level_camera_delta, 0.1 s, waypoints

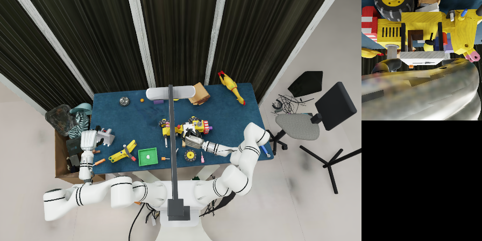R 53 1184 525, -13 55 82, -99 -6 -12, 73, tips -9 75 138, -18 138 151, -18 82 83, -33 77 73, -53 77 67. L -456 1115 480, 31 74 60, -17 -58 80, 45, tips -3 86 143, 13 126 161, 19 77 104, 39 77 99, 54 76 80. Camera 1356, 0 89 45, 100 0 0

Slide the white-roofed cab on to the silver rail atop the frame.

R500501500500500500507t500501499i500500500 L500500500500500500504t500502498i500499500r500500500
